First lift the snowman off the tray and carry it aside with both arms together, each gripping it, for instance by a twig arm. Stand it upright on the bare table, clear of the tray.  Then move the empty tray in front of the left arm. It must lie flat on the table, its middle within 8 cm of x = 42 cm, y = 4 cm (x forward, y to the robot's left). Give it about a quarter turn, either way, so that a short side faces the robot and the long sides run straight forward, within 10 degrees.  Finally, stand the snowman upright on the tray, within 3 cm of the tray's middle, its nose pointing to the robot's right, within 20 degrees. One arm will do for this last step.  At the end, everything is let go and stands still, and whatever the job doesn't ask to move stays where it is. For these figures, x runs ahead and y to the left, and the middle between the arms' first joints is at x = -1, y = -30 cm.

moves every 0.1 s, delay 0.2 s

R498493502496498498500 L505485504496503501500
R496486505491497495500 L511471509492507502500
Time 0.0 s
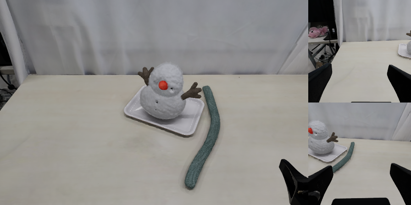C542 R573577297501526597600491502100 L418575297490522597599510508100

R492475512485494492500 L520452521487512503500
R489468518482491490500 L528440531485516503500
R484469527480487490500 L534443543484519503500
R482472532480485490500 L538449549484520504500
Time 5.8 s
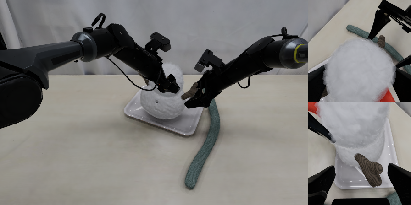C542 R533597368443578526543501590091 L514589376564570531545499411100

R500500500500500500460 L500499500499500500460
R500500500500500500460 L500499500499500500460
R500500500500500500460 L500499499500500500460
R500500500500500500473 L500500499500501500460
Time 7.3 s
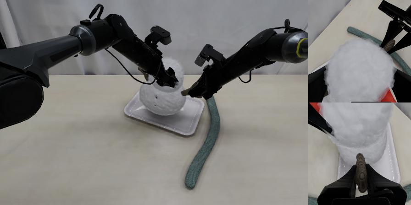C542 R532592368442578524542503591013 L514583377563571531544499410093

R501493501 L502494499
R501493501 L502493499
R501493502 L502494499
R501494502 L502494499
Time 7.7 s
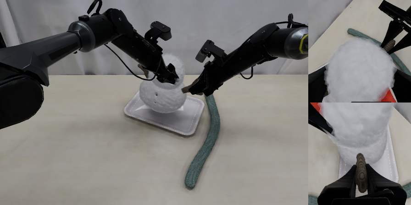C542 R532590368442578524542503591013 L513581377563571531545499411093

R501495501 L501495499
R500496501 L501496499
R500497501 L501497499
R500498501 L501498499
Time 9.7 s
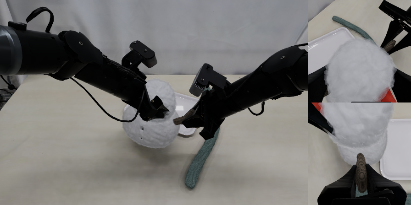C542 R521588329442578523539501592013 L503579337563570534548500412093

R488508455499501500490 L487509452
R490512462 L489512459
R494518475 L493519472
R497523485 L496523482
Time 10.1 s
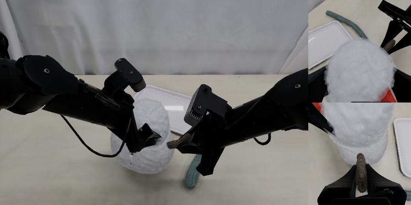C542 R516588312441577523537500593013 L498579320562570535548501412093

R499523494 L499523491
R500522499 L500521496
R500521500 L500520498
R501521499 L501521497
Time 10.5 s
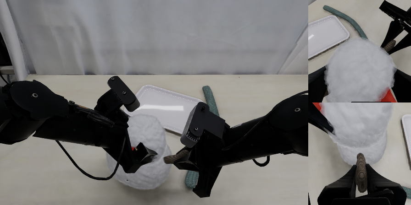C542 R515593307441577525537499593013 L496584315563569537550501413093

R501517498497501499490 L501517497
R501513497497501499490 L501513496
R501511497497501499490 L501510496
R502510496497501499490 L501510495
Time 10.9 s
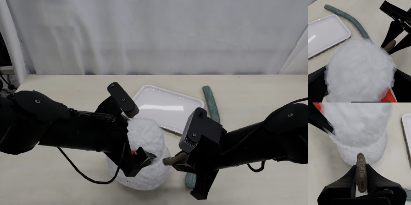C542 R515596308441576525537498593013 L496587315562568538550502414093

R502510496496501499490 L501510495
R502510496496501499490 L501510495
R501508496497501499490 L501509495
R501505497 L501506496
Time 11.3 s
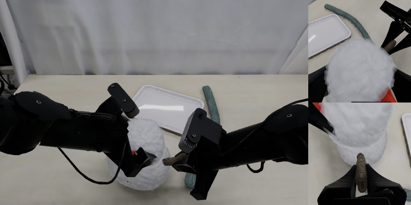C542 R515597307441577525537498593013 L496588315562569537551501414093

R501503499 L500503498
hold
hold
hold
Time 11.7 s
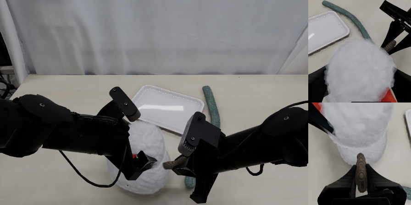C542 R515598306441577523537500593013 L496589314562570536550500414093

hold
R500500501500500500540 L500500500500500500514
R500500500500500500540 L500500500500500500507
R500500500500500500540 L500500500500499500506
R499499498500498500540 L497500504
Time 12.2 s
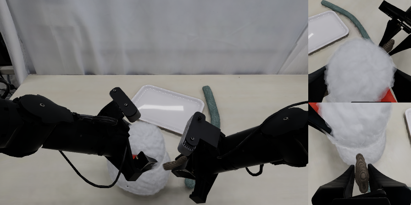C542 R515599307442578525539500592042 L497589313563570534549499413098

R499499498500498500540 L497500505
R499499498500498500528 L497500505
R499499498500498500511 L497500505
R499499498 L497500504
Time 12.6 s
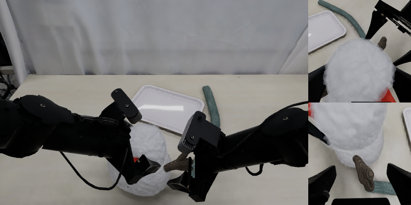C542 R515599307442578525540500592097 L497589313563570533548499412099

L498500503
L498500502
hold
R503491499 L495489497501501498500
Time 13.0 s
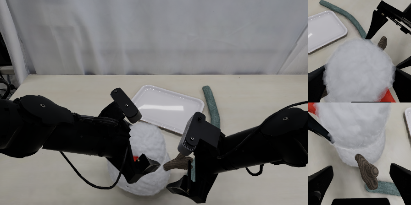C542 R515599307442578524538501592099 L497589313562570535549499413099

R507484498501500502500 L490478492501502497500
R518473496501502502500 L476464485501503498500
R528466496501504501500 L463458478499503500500
R539467500500511499500 L465461504503508509482
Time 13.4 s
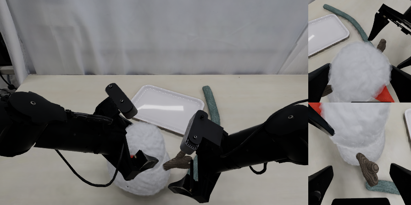C542 R516596306441577523538501593099 L495584313564568537550500413099

R546472505500518498500 L472467533507513517482
R547478511500524499500 L477474561511517522472
R545481515501526500500 L476484575512518524481
R544483515502527501500 L475506576510519528477
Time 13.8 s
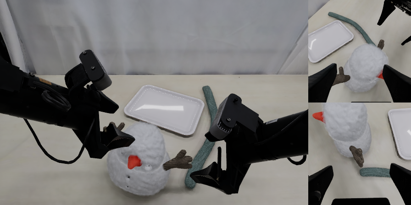C542 R528586307445577531549500587099 L485570318561570535542509410078

R543484514503528501500 L474523574508519530486
R543484512503528502495 L480543567506518531486
R544485510504529502495 L486557560505518531492
R545485509505529502495 L498567548505518529493
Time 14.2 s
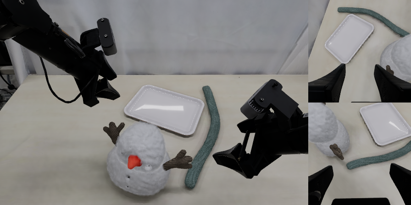C542 R542580311456576547572500569098 L478571344546582535519530406050

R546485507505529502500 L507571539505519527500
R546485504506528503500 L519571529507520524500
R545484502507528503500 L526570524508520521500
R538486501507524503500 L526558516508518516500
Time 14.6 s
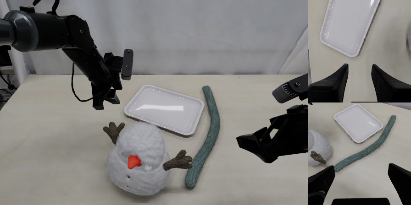C542 R558574313473573562592500540093 L477596360523592531487535407041

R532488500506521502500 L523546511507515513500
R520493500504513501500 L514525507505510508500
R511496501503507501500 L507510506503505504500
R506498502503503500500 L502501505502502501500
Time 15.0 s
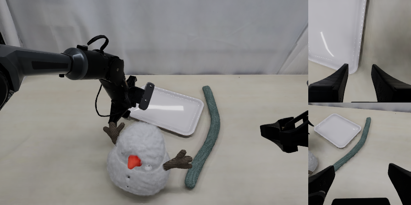C542 R567570313485570570598501520093 L484612363515593533467537413041

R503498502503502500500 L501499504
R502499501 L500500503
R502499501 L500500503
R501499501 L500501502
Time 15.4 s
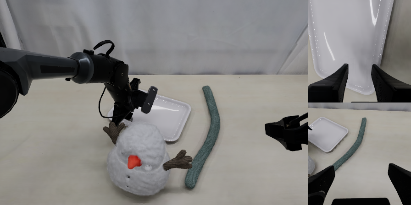C542 R568570313488569571599501516093 L485613363515593535464538414041

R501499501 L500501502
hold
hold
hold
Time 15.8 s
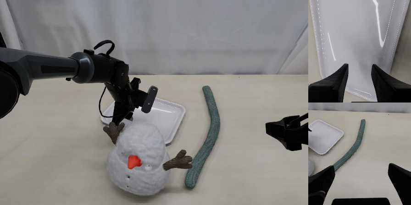C542 R569570313488568572599501516093 L485613364515592535464538415041

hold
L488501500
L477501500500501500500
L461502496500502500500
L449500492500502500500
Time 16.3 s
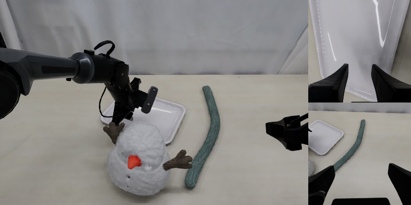C542 R569570313488568572599501515093 L484614364515592535463538415041

L456498488
L466497486
L482496489
L493496492
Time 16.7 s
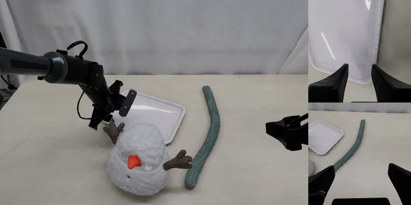C542 R569570313488568572599501515093 L469615362515593534460537416041

L499496496
L499497497
L499497497
L499497497
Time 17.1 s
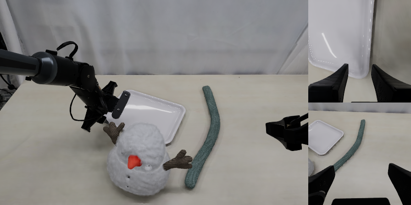C542 R569570313488568572599501515093 L466615361515593535460538417041

L500498497
L500499498
hold
hold
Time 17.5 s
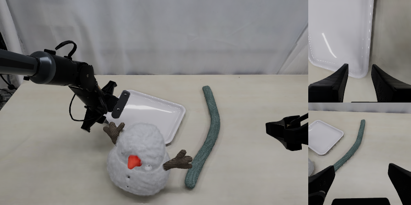C542 R569570313488568572599501515093 L467614360516592535461538416041

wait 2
L499503500
L498506500
L498507500500499500500
L498508500
L497510500
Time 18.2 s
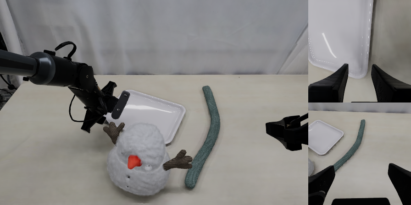C542 R569570313488568572599501515093 L467615360516592535461539416041

L497511500
L497513499
L498516498498499500500
L498516498
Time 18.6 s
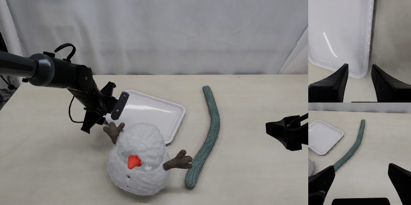C542 R569570313488568572599501515093 L466615360516592536462540417041

L498516498
L498516498
L499515498
L499516499
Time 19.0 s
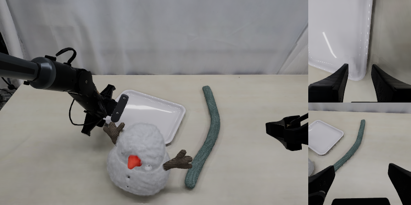C542 R569570313488568572599501515093 L466618360516592536463540416041

L499516499
L499515498
L499515498
L499516498
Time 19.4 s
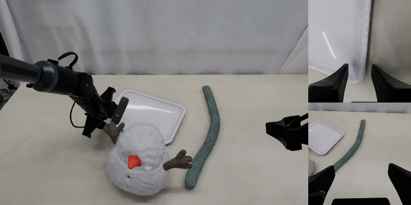C542 R569570313488568572599501515093 L466620360516592536463540416041

L499516498
L499516498
L498518497
L498519496497500501500
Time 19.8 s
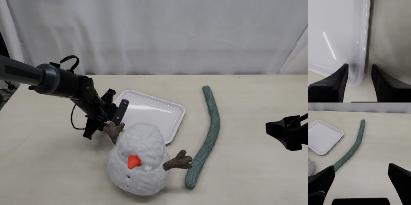C542 R569570313488568572599501515093 L466622361517591537463541417041

L500500500500500500500
L500500500
L500502499
L499503499
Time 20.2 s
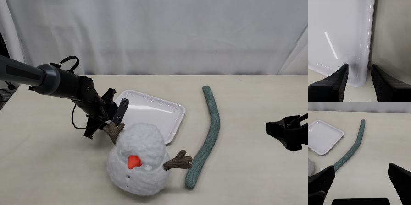C542 R569570313488568572599501515093 L466622362517591538463542417041

L499505498497500502481
L499507497495501503481
L498510497495500503483
L498512498496500502492
L499511499
